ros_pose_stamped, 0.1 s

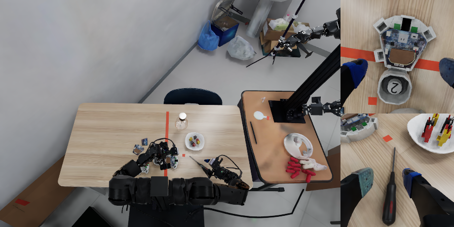R 222 -235 73, 55 69 -46, 78 -63 0, 36. L 248 -22 73, 7 -36 -93, -99 -16 -2, 90. Camera -127 -34 1291, 49 1 -87, 2 -100 1
right_pose: {position: {x: 0.2218, y: -0.2346, z: 0.0728}, orientation: {x: -0.771, y: -0.370, z: -0.467, w: 0.225}}
right_gripper: {position: 0.0356}
left_pose: {position: {x: 0.2483, y: -0.0225, z: 0.0727}, orientation: {x: 0.747, y: -0.639, z: 0.146, w: 0.114}}
left_gripper: {position: 0.0901}

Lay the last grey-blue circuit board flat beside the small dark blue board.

right_pose: {position: {x: 0.2230, y: -0.2337, z: 0.0762}, orientation: {x: -0.768, y: -0.368, z: -0.473, w: 0.226}}
right_gripper: {position: 0.0364}
left_pose: {position: {x: 0.2546, y: -0.0244, z: 0.0725}, orientation: {x: 0.722, y: -0.672, z: 0.129, w: 0.106}}
left_gripper: {position: 0.0912}
